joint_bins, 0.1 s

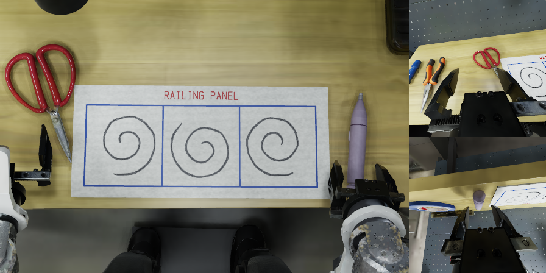R joints -32 -47 80 23 -97 23 26, 238 -202 32, 67 -4 -74, 7 100 0, 48. L joints -17 13 10 56 -1 -32 -5, 270 240 58, 89 8 -44, 1 -99 -15, 83. Camera 152 6 849, 15 -1 -99, 2 -100 1

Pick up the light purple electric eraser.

128 133 127 137 129 128 123 148 128 128 128 128 128 128 128 255
